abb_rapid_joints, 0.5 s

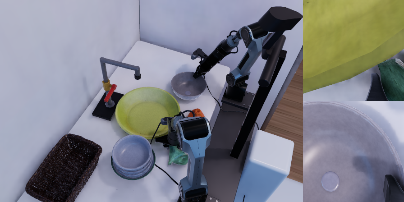R joints -38 78 -14 64 32 -83, 207 -333 54, 46 22 -86, -12 -95 -30, 6. L joints -53 98 -37 0 28 11, 158 95 17, 5 -11 -99, -89 -46 1, 42. Camera -46 754 1186, 27 -57 -78, -90 -43 0
T_ROB_R: MoveAbsJ [-37.5,78.1,-14.5,64.3,31.6,-82.7], vmax, fine, tool0;
T_ROB_R: g_MoveTo 5.8;
T_ROB_L: MoveAbsJ [-53.1,97.6,-36.9,0.1,27.7,10.7], vmax, fine, tool0;
T_ROB_L: g_MoveTo 41.9;

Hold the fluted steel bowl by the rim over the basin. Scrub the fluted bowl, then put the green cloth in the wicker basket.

T_ROB_R: MoveAbsJ [-37.5,76.3,-15.1,59.3,33.7,-77.1], vmax, fine, tool0;
T_ROB_R: g_MoveTo 0.0;
T_ROB_L: MoveAbsJ [-53.7,100.2,-41.1,2.0,35.2,7.5], vmax, fine, tool0;
T_ROB_L: g_MoveTo 0.0;
